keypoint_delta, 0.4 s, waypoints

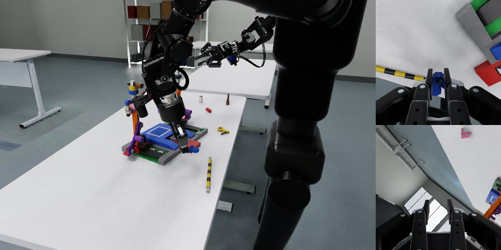R 52 236 1303, -91 32 -27, 42 68 -60, 31. L -12 397 740, 25 96 12, -29 -5 96, 17. Camera 470, 0 40 92, 100 0 0

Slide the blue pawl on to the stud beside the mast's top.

R447463406504426463499444456 L491400573477478555477486595
